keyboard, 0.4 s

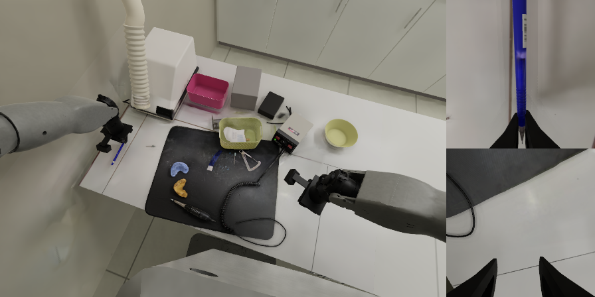R 280 737 146, -8 100 5, 58 0 81, 40. L -410 845 409, -4 99 -11, -96 0 29, 6. Base. Head 14 66. Camera 878, 1 91 41, 100 -1 0

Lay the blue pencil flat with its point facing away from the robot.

L> a2 f9 w4 x6
